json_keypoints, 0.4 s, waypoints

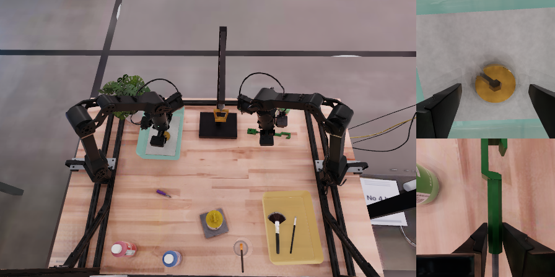R 188 -230 55, -4 -29 -96, -99 11 1, 13. L 190 221 38, 0 4 -100, 99 -12 -1, 67. Camera -296 12 1025, 43 2 -90, 1 -100 -1
{"right": {"points": [193.0, -194.4, 169.4, 204.5, -231.5, 54.6, 171.9, -227.8, 54.9]}, "left": {"points": [190.1, 216.7, 157.8, 232.8, 216.0, 37.5, 146.3, 226.9, 38.3]}}

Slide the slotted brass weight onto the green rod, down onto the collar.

{"right": {"points": [192.9, -194.5, 169.4, 198.0, -230.9, 54.7, 178.1, -228.7, 54.9]}, "left": {"points": [190.7, 217.4, 141.1, 232.6, 216.7, 20.7, 147.4, 227.7, 21.6]}}
